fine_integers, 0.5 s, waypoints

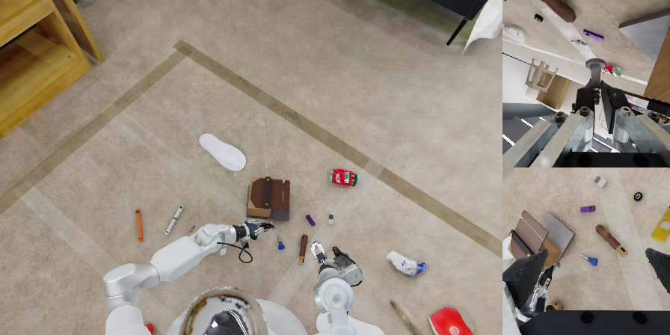R 321 -312 283, 56 -9 -82, -75 -48 -46, 95. L 466 -145 135, 29 -86 -43, 81 46 -36, 9. Camera 80 -30 1531, 43 -2 -90, -1 -100 2
32103,-31203,28331,-23873,14548,-8080,9540,46566,-14513,13522,8804,19846,-10105,940

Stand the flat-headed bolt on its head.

32095,-31155,28341,-23883,14539,-8082,9540,44513,-15466,13264,11103,18889,-10169,0
